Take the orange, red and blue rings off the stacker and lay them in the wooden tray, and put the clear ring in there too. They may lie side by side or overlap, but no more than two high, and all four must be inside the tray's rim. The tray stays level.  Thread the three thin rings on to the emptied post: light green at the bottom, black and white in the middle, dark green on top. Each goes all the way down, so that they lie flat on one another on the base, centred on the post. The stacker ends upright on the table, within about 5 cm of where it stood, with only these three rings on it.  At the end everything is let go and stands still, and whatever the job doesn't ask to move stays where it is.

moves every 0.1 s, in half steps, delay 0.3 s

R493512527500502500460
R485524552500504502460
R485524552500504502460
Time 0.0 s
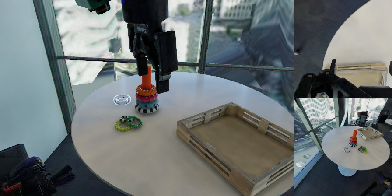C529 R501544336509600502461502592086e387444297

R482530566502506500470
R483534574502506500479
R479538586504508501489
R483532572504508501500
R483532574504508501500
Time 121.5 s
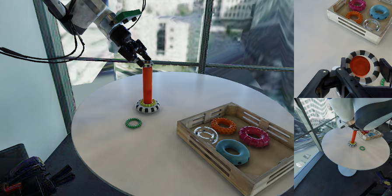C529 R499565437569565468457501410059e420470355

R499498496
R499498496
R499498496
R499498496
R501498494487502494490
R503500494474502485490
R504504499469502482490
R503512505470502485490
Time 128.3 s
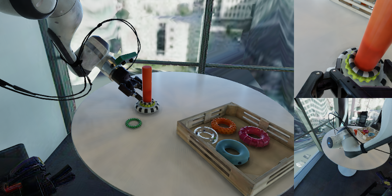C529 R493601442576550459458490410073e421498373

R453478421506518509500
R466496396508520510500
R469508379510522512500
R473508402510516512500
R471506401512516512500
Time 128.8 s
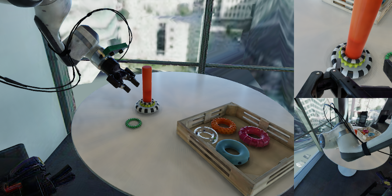C529 R485595439573553456452494413073e418492371

R467506399514516513500
R461508389516518513500
R465504410512514510500
R472512418510512510500
R476520429508510510500
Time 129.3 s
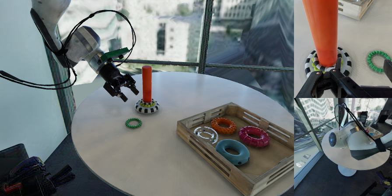C529 R484599422566558452443498418073e421483365

R479528433508510510500
R483528438506510509500
R485520449507508507500
R489514461505506507500
R491510470503504505500
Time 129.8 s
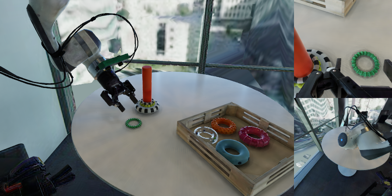C529 R483605412562562452438500421073e423479361

R492508476
R494510479
R495512481
R497516481
R499514484
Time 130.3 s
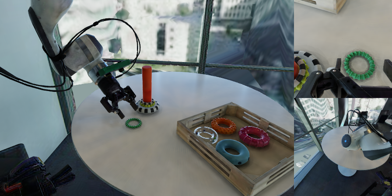C529 R483608409561563451437500422073e424479360

R498512487
R496508489
R496508491
R495506493
R495506493
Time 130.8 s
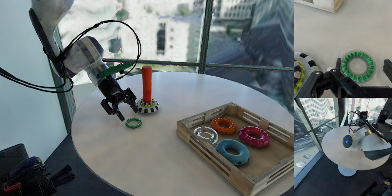C529 R483609407560563451437500423073e424479360

R495506493
R495506493
R495506493
R495504493
R497502493
R496500497
R498498500
R498496500
R498496500
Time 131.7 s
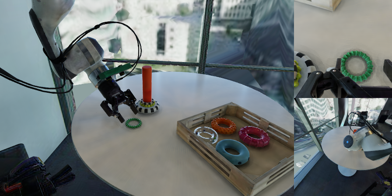C529 R483610406559564451436500423073e425479360

R498496500
R498496500
R498496500
R498496500
R498496500
R498496500
R498496500
R498494500
R498494500
R500494498
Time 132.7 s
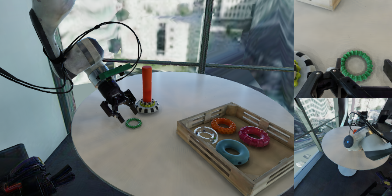C529 R483610407559564451437500423073e425479360

R500496498
R500496498
R500496498
R506504499
R513510498
R516516499
R518518501
R516524501
R514528500
R512532500
R512534500
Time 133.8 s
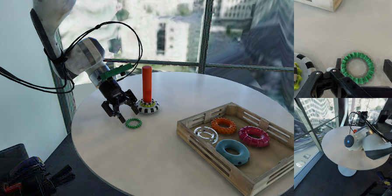C529 R485610406560564452437500423073e426479359

R512528502
R511522504
R511518506
R511514506
R511512508
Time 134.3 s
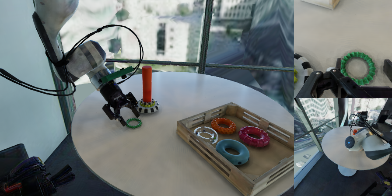C529 R485613405559564452437500422073e427480360

R508510510
R508510510
R506510509
R506510509
R507510507
R505508507
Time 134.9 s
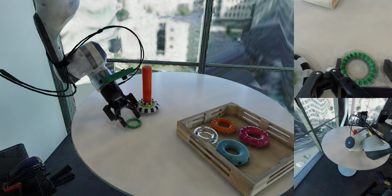C529 R486614405559564452437500423073e427481360

R505506507
R505506507
R505504507
R503504505
R503504505
R501504504
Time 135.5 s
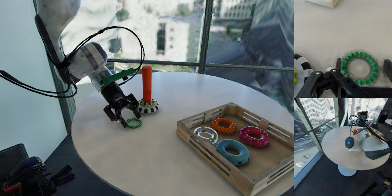C529 R486614405559564451437500423073e427482360

R501502504
R501502504
R501502504
R501502504
R501502504
R501502504
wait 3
R500498498500500502460
R500498498500500502460
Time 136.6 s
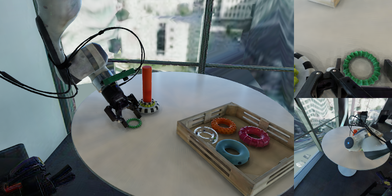C529 R486615406560564451437500423073e427482361

R500498498500500502460
R498498498500500502460
R498500498500500502460
R498500498500500502460
hold
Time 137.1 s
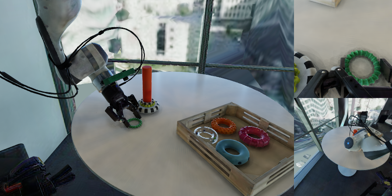C529 R486615406560564452437500422061e427482361

hold
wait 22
R498466500
R498434502
R496388511500496498490
R496348520498494498490
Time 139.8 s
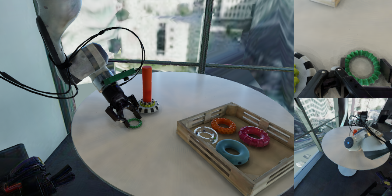C529 R486614406559565451437499423061e426480360

R492326531499492496490
R487318536497492495490
R485322540497490495490
R484328542495490495490
R488332545495490495490
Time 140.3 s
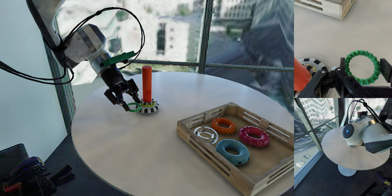C529 R486593413560566455440500420061e422472354

R491334551495492495490
R514368555495490495490
R536402559495488495490
R552432560494488497490
R547460543495492495490
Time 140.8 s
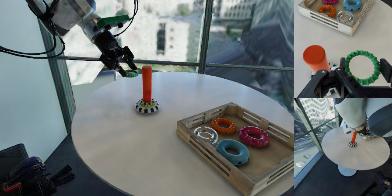C529 R484563423564566460446501416061e416463348

R558488541495494495490
R564510540495492493490
R568522543495492493490
R567524545497492493490
R558520541497492493490
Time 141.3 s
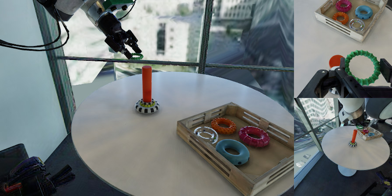C529 R490555429565567464452500412061e416463348

R545518534499494492490
R532518528499496492490
R524518523499496492490
R523516520499498492490
R523516520499498492490
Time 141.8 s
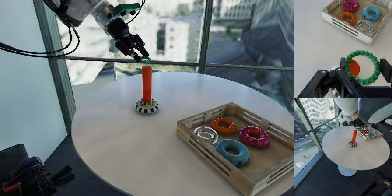C529 R496560433566567466455499411061e419467351

R523516518500498490490
R523516518500500490490
R523510518500500490490
R521504518502500490490
R521500518502500490490
